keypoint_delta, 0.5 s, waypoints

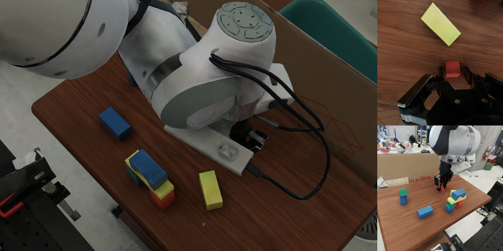R 66 776 378, 0 100 0, -84 0 54, 49. Camera 792, 0 88 48, 100 0 0

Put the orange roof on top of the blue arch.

R500499501461501526541501473
